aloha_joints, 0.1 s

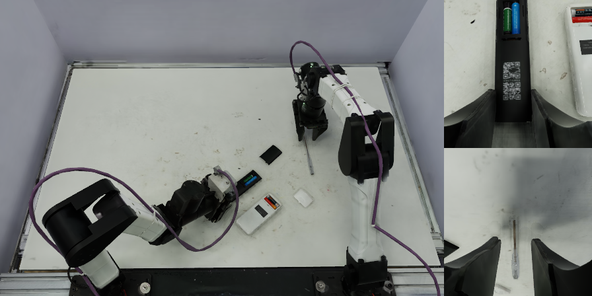R joints 8 136 116 -66 2 6, 441 -242 30, 9 -2 -100, 3 -100 2, 33. L joints -51 95 22 47 1 0, 238 17 19, 56 -70 -45, -78 -62 0, 40. Camera -153 26 947, 51 0 -86, -1 -100 0
[-0.883, 1.666, 0.382, 0.815, 0.019, -0.001, 0.44, 0.138, 2.367, 2.023, -1.152, 0.037, 0.104, 0.37]

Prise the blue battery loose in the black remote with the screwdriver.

[-0.885, 1.678, 0.366, 0.741, 0.013, -0.002, 0.22, 0.146, 2.174, 1.833, -1.019, 0.038, 0.096, 0.38]
